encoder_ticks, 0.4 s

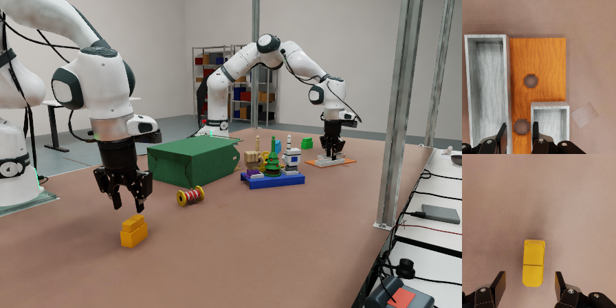R joints -33 14 36 -133 0 144 -105, 508 -468 93, -5 14 -99, 96 29 0, 59. L joints 43 50 -47 -101 49 129 -91, 649 541 26, 1 3 -100, 89 -45 0, 30. Camera 1120 -907 397, -57 79 -24, 81 58 0
1677,2212,2454,531,2051,3682,853,59,2537,2622,1513,896,2602,3519,1016,30

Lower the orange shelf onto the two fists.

1677,2212,2454,531,2051,3682,853,60,2530,2635,1514,909,2603,3519,1007,0
